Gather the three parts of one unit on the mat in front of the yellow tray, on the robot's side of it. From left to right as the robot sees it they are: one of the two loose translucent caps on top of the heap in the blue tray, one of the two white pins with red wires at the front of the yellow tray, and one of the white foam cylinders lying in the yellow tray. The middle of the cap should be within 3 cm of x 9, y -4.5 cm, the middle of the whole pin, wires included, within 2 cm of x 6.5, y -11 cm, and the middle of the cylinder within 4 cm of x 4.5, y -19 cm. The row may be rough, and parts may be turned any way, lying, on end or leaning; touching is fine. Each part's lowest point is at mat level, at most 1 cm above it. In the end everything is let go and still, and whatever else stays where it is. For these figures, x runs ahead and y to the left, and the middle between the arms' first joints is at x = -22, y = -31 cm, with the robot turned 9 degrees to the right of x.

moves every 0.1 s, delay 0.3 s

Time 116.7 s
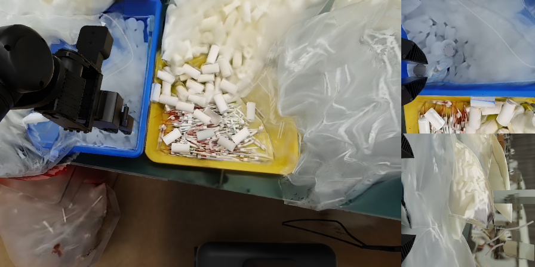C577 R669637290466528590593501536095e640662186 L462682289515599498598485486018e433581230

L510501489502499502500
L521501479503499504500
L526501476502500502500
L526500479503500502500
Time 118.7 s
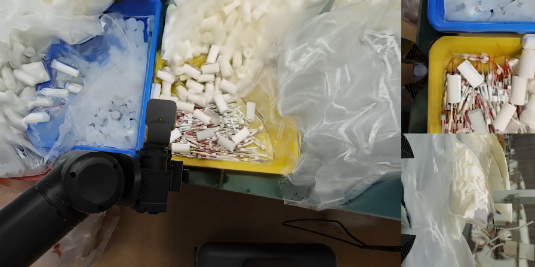C577 R669637290466528590593501536095e640662186 L483693268501599516599500489018e427602208

L501506498
L500504500
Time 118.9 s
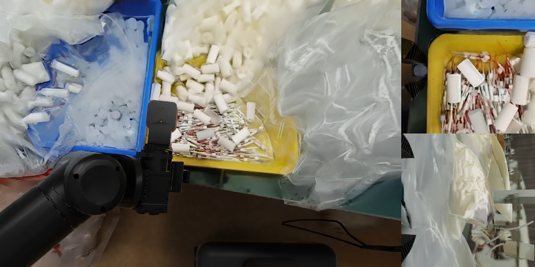C577 R669637290466528590593501536095e640662186 L484694268502599517599500489018e427602209

L500502501
hold
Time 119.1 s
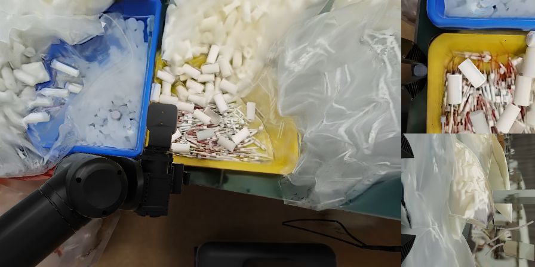C577 R669637290466528590593501536095e640662186 L484696268502599517599500489018e427603208

hold
hold
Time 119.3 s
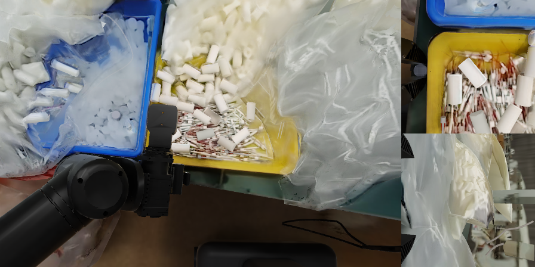C577 R669637290466528590593501536095e640662186 L484696268502599517599500489018e427603208

hold
L500500501501500499514e500506494
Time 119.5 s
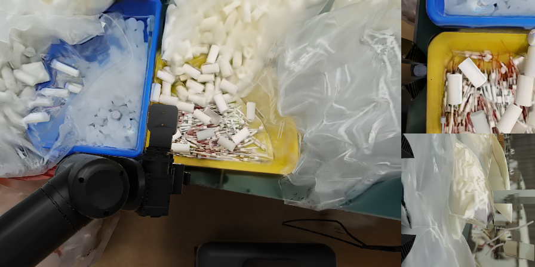C577 R669637290466528590593501536095e640662186 L484696268501599517599500489018e427602209

L500499501501500499510e500507494
L500483499496499500507
